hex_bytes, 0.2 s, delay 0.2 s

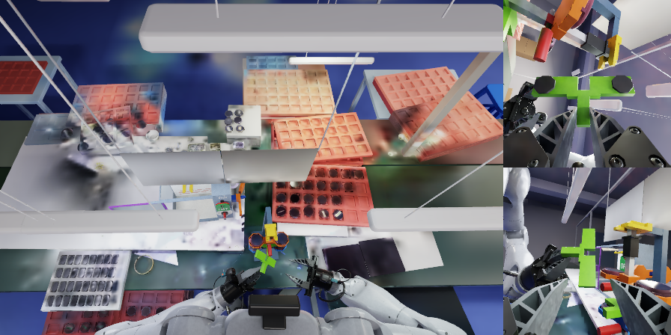R 150 1037 176, -93 -24 28, 31 -7 95, 45. L 44 1010 160, 78 -44 46, -54 -83 13, 14. Camera 1284, 1 87 49, 100 -1 0

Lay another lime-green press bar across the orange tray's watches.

7F87F77FB80080080076B8077F77E980D7FE802FFF
